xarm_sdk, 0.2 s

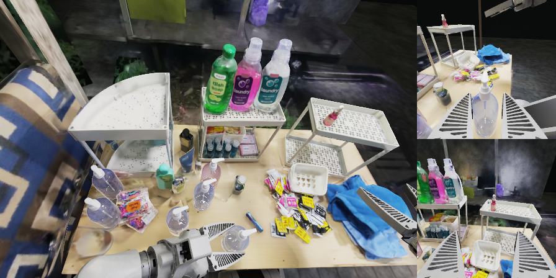R 359 -272 332, 93 -2 -36, -2 -100 2, 119. L 302 96 172, 16 -87 -46, -98 -19 1, 65. Camera 248 234 753, 56 -14 -82, -11 -99 10
right.set_servo_cartesian([358.8, -271.6, 332.1, 176.0, -69.1, 2.8])
right.set_gripper_position(841)
left.set_servo_cartesian([302.5, 96.4, 171.8, 178.8, -62.5, -78.1])
left.set_gripper_position(458)

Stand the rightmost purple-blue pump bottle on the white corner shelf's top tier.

left.set_servo_cartesian([311.0, 78.3, 165.9, 179.9, -62.6, -79.1])
left.set_gripper_position(463)
